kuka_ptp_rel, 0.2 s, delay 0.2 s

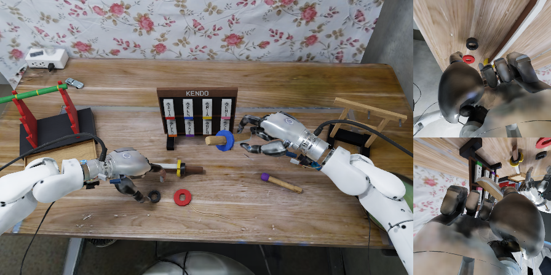R joints -53 -48 -13 -87 -25 45 0, 513 -125 184, 4 89 -45, -85 -20 -48, 24, tips 31 -142 244, 31 -176 244, 29 -143 144, 51 -138 138, 63 -148 117. L joints 55 56 20 -105 35 -29 -26, 425 124 61, -12 -25 -96, 85 -52 3, 57, tips -51 137 232, -49 207 231, -14 157 133, 6 160 130, 24 168 117. Camera 32 -28 877, 57 0 -82, -1 -100 0

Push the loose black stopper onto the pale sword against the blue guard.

R: GRIP(5.2)
L: PTP_REL {A1 -0.41, A2 -0.02, A3 0.44, A4 0.40, A5 0.26, A6 -0.03, A7 -0.45}
L: GRIP(55.5)
